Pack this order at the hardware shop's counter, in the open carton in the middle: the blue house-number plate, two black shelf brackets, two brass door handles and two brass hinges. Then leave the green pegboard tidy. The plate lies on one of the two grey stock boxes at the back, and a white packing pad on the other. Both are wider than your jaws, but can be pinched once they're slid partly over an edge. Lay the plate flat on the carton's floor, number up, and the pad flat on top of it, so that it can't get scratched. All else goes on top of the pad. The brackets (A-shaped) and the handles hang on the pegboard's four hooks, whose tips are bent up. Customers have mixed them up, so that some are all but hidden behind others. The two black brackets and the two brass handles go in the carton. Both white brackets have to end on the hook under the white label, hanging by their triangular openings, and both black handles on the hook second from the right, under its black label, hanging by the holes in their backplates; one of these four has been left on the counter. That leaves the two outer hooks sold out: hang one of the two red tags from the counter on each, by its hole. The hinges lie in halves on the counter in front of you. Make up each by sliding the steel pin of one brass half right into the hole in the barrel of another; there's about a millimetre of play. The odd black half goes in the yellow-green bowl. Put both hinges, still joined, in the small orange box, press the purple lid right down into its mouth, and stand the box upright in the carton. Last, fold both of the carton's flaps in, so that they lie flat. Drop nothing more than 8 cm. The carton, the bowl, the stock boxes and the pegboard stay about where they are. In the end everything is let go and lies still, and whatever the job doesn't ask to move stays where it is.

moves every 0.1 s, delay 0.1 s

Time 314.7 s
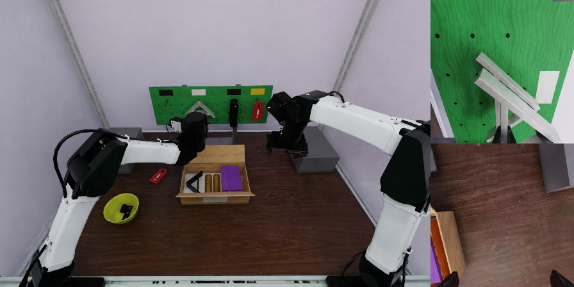C539 R559624380510595531599495483084 L483605425497498600501400498004

L501503503
L501502502
L501501501
hold
hold
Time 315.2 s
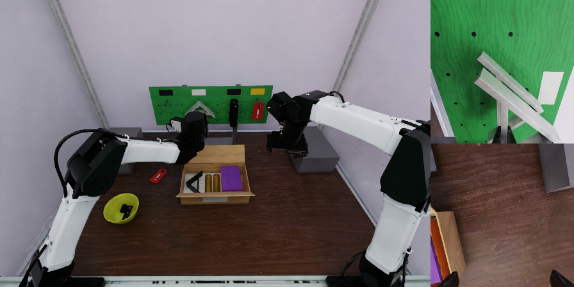C539 R559624380510595531599495483084 L483605425498499600500400499005

hold
L499504507
L498508514
L498508513
L497507509
L500505502500501501526
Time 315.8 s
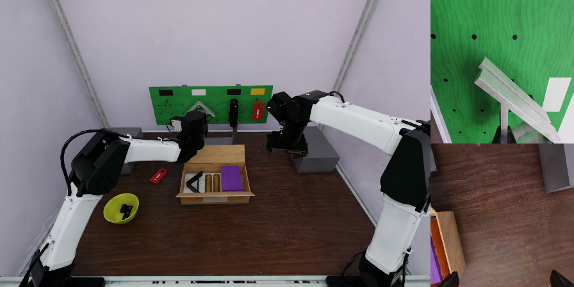C539 R559624380510595531599495483084 L483606428498498600500400498005

L502503499500501501526
L502503499500501501522
L500503499
L500502499
L499503499
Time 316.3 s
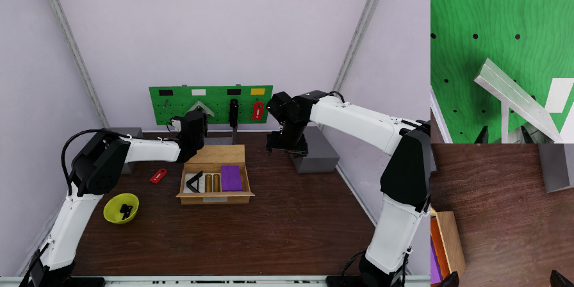C539 R559624380510595531599495483084 L483607429499498600500400498029

L499503499
L499496493
L499490486
L498491471499501502500
L494487459499502502500
L494485457499502503500
L491491467497506507500
L486493479496510510500
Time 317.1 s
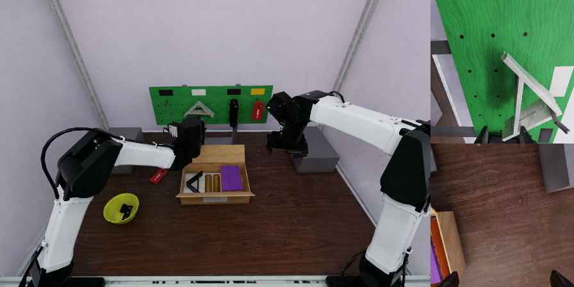C539 R559624380510595531599495483084 L482610419503503600506400503029

L481496485494514513500
L479497488492517515500
L480500490491518517500
L483505488490520518500
L486510486489521520505
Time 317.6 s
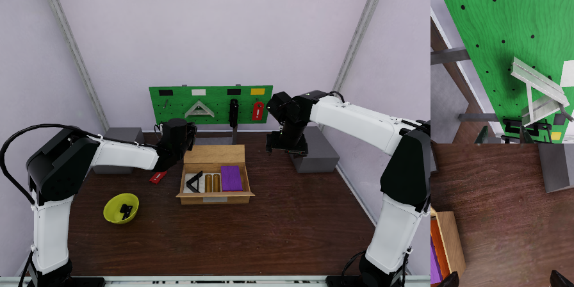C539 R559624380510595531599495483084 L475613415517514597523403510029

L486513484488521520505
L485513483488521520500
L484513482488521520500
L483514482489521520500
L483515482488521520500
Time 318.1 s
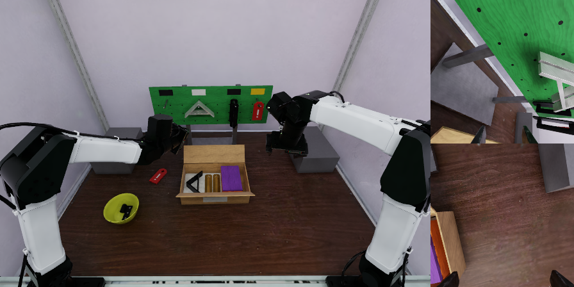C539 R559624380510595531599495483084 L468619412533534588547413516034

L483516481488522521500
L483515480488522521500
L484509482489522520505
L484502484491522518505
L484500485491522518500
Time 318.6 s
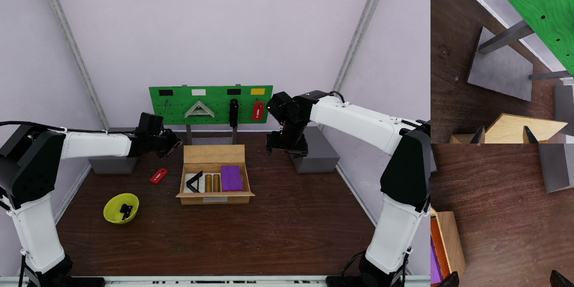C539 R559624380510595531599495483084 L460630408541558571571431515036

L483504484490521519500
L482509482489521519500
L482515482488521520500
L480523480486521521500
L478525480485521522500
